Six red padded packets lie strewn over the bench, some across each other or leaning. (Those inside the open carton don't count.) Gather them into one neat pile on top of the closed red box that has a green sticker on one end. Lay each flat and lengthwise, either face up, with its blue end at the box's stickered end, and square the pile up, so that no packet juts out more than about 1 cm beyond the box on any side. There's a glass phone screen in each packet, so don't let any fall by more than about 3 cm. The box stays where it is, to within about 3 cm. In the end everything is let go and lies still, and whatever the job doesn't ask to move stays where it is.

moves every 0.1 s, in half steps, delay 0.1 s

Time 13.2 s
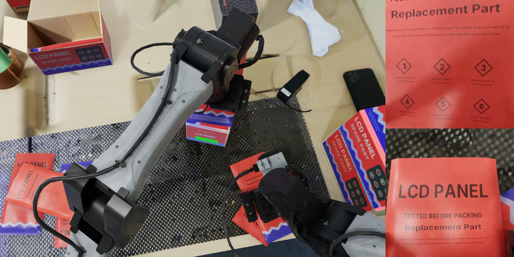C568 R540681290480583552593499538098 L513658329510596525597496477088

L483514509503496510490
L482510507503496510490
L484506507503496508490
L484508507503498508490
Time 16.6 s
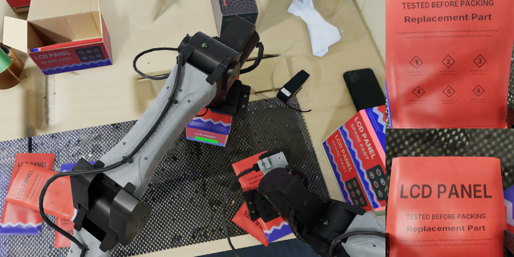C568 R541681291481583553593498537088 L511663330504597524598501479097

R496498498
R496498498
R496498498 L498496502
R496498498 L498476502504502498500
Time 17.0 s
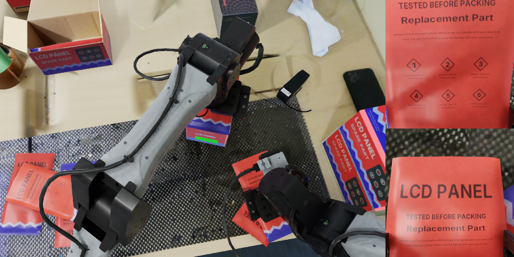C568 R541681291481583553593498537088 L511664330504597523598501479097

L498456502508502495500
R490484507504500504490 L488420497510496493500
R483468515507500508490 L477384490515492491500
R479424519509500511490 L453376481517478491500
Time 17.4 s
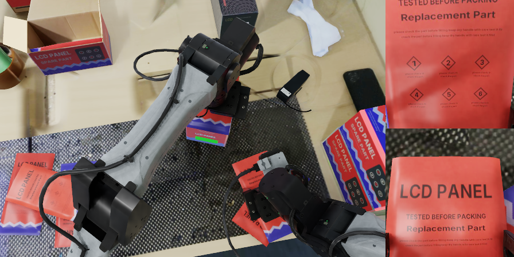C568 R541681291481583553593498537088 L510663328503598522598502479097

R472382524511502513490 L433382476521466489500
R466332536515506517490 L402414462518450493500
R458294553523512521490 L383452452512442495500
R459296578523532518490 L365484441508432499500
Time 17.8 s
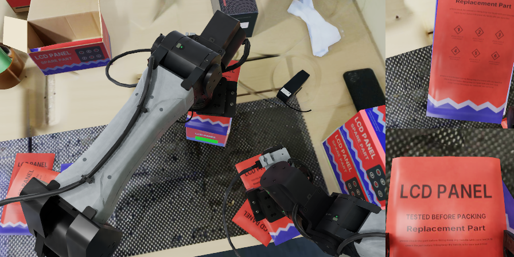C568 R541671289484586548593496538088 L500651323502596529600500494097

R466314598521550513490 L356498435508424499500
R458356630521562509490 L352502430508420499500
R451396645518564507490 L350500430512418499500
R448422647518558505490 L352502432514418499500
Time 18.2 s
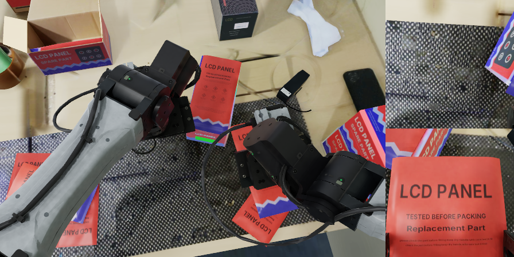C568 R534649302493585552598496520088 L478654311489596527596503529097

R449428643518552507490 L352506430512418501500
R451426631520544507490 L352510430512418501500
R452428623521538509490 L354514429512420503500
R461438606521532509490 L356520429512420503500
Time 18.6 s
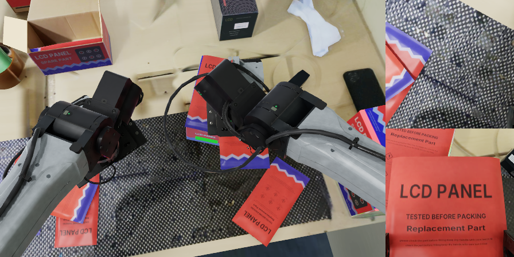C568 R524645321507586551600493498088 L453658299477595522576503565097

R468446594520528507490 L358524427512422505500
R477452579520524507490 L370538434512428507500
R479454571521522509490 L382550436509432509500
R486460561523520510490 L426562459507454510500
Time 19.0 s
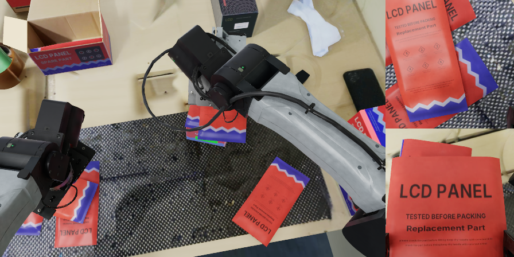C568 R517644333512585551599493488088 L431665288468594514544502590097

R488462559523518510490 L465570478505472512500
R495468552521516509490 L489556491505486512500
R499472546520514507490 L495546490499490510500
R503480540516512505490 L497526492499494508500
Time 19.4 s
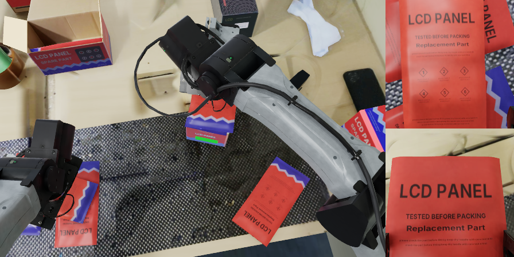C568 R514645339512584553599496483088 L424675285462592512530500595097

R502486538516512505490 L494512494500496506500
R506496530512510503490 L494504494
R506502528508508503490 L496504494
R508504525508508503490 L496504494
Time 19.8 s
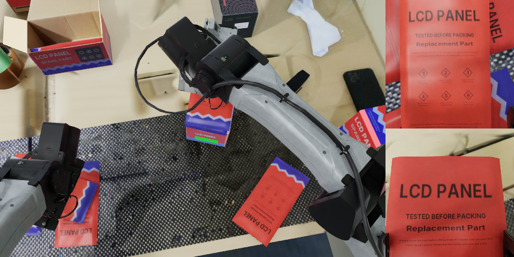C568 R513649341513584553598497481088 L424677285460591511529501596097

R509510523506506502490 L496504494
R507504518506506502490 L496504494
R505496514506506500490 L496504494
R505486516508506503490 L496504494
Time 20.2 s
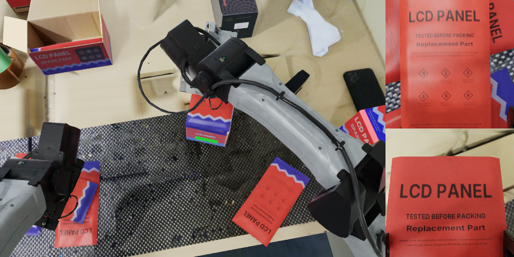C568 R514653342514585552598496481088 L424677285460591511528501596097

R503484516508506503490 L496504496
R505478516510506503490
R505476516510506503490
R505474516510506503490
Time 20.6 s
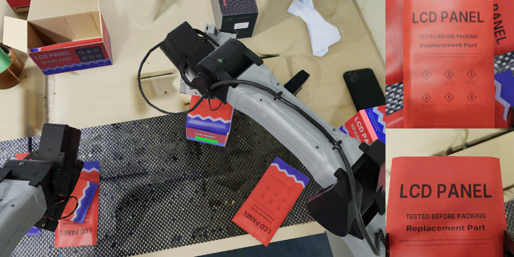C568 R514654342514585551598495481088 L424677284459590511528502596097

R505474516510506503490
R503474516510506503490
R503472518512506505490
R503468518512506505490
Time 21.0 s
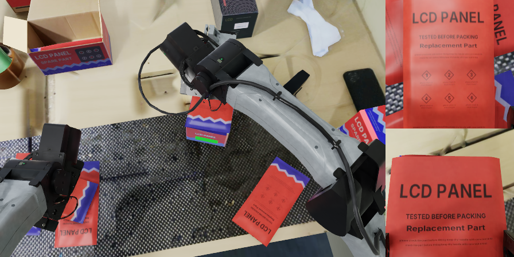C568 R514655342515585550598494481088 L424677284459590511528502596097

R503466518512506505490
R501466518512506505490
R501466518514506505490
R501466520514506505490
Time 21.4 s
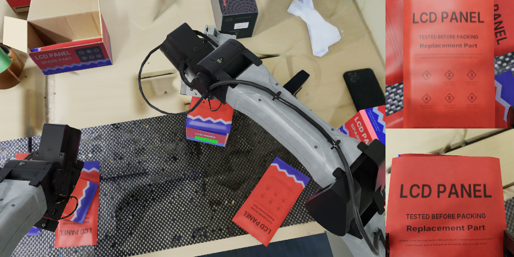C568 R514655342515585550598494481088 L424677284459590511528502596097

R501466520514506505490
R501466520514506505490
R501466520514506505490
R501466520514506505490
R501466520514506505490
R501468518512504505490
R503474514510504505490
R505484508506504502490
